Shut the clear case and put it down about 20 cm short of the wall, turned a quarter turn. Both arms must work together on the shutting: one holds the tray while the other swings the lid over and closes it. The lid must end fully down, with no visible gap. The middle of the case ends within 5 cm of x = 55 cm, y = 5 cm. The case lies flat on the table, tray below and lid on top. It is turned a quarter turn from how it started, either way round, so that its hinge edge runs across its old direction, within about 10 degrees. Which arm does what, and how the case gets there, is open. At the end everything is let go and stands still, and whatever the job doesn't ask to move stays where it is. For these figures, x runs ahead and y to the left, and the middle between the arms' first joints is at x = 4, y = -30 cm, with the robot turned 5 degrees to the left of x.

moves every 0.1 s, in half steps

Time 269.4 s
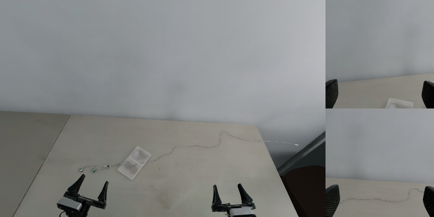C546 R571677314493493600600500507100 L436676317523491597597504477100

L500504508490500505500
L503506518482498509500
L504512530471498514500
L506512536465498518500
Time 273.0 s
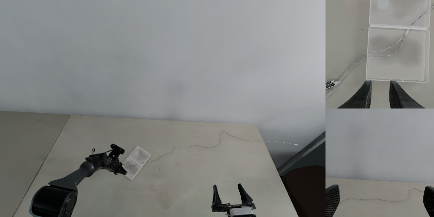C546 R571677314493493600600500507100 L446724351518594530586500449023

hold
hold
hold
hold
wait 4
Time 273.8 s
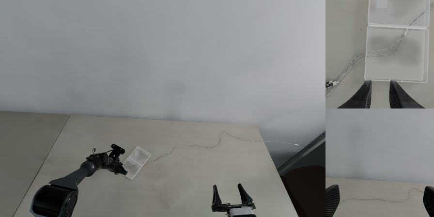C546 R571677314493493600600500507100 L447724351518594529586499449023

L495512516500502498500
L490526531500504500500
L486540539502506500500
L484544539
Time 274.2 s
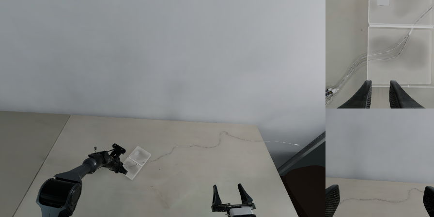C546 R571677314493493600600500507100 L446729353519595527584499446023

L488530531
L489524527506498498495
L491522523506498498495
L491522521
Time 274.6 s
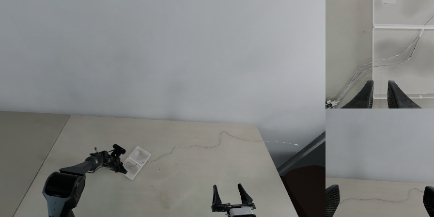C546 R571677314493493600600500507100 L445734356520594526583498445019

L493520516
L493518512506496500500
L493516510
L492514508
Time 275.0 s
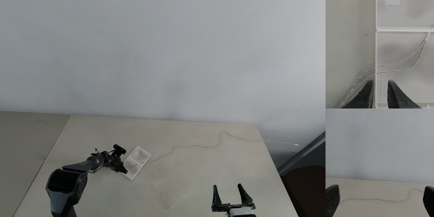C546 R571677314493493600600500507100 L446738358520594528583498445019

L490518503
L492520500
L492516500
L490510499500496502492
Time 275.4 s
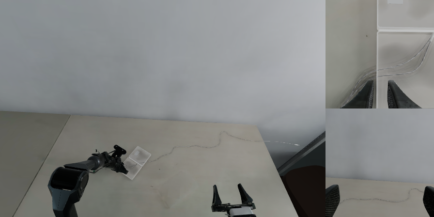C546 R571677314493493600600500507100 L446740359521594529583498445017

L490506499500498502492
L490504497500498502490
L492504498500498502492
L492504498500498502494
